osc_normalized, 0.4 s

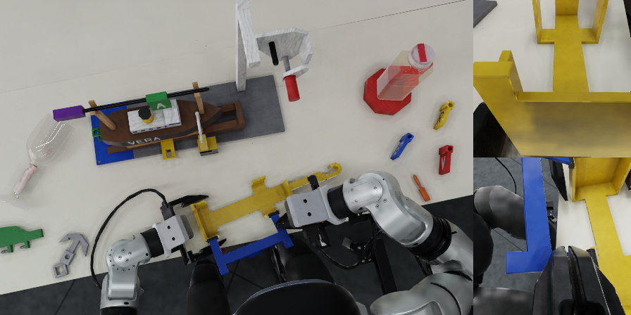R 160 -43 103, -12 78 -62, 99 7 -11, 0. L 193 77 25, 18 -92 -34, -98 -20 1, 81. Camera 142 39 844, 19 -4 -98, -19 -98 0

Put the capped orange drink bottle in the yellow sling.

[0.010, -0.011, 0.023, 0.000, 0.000, 0.000, 1.00, -0.003, 0.026, 0.009, 0.000, 0.000, 0.000, -1.00]
